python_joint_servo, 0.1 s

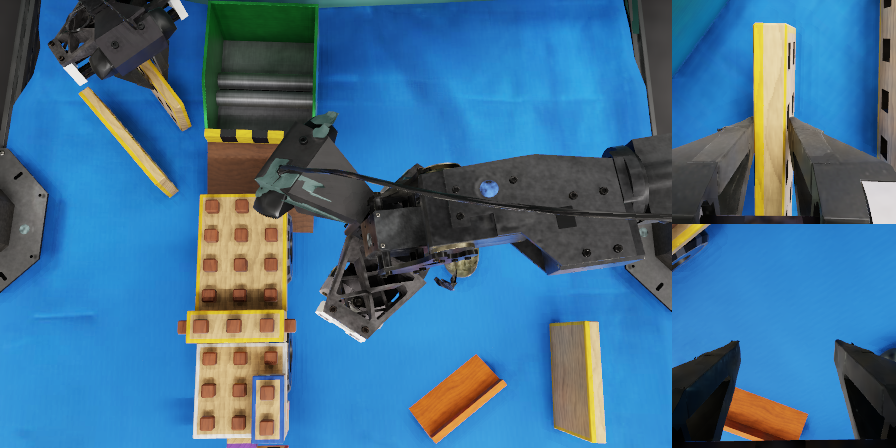R joints 8 12 -2 1 70 39, -65 -28 170, -3 17 -99, 85 -51 -11, 48. L joints 51 2 36 -21 57 115, 191 236 63, -23 -20 -95, -62 79 -1, 15. Camera -134 11 681, 21 -2 -98, 1 -100 2
right.servo_j([0.144, 0.210, -0.030, 0.013, 1.227, 0.686])
right.gripper.move(0.048)
left.servo_j([0.886, 0.035, 0.626, -0.361, 0.993, 2.002])
left.gripper.move(0.015)

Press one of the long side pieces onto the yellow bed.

right.servo_j([0.236, 0.064, 0.188, -0.008, 1.194, 1.006])
right.gripper.move(0.043)
left.servo_j([0.881, 0.040, 0.638, -0.361, 0.989, 2.005])
left.gripper.move(0.002)
